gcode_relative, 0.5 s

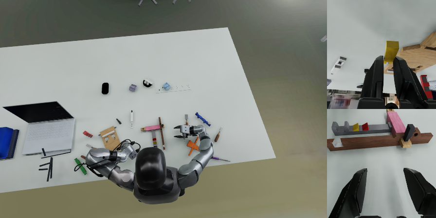R 274 -132 36, 9 89 -46, 100 -9 3, 49. L 224 205 40, 38 30 -88, -60 80 2, 12. Camera 24 -35 1083, 38 -3 -93, -7 -100 0

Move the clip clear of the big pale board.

T1 G91 G1 X0.0 Y0.0 Z0.0 A0.0 B0.0 C0.0 S50.2
T2 G91 G1 X-0.4 Y-3.4 Z-19.4 A-0.1 B0.0 C-0.4 S0.0
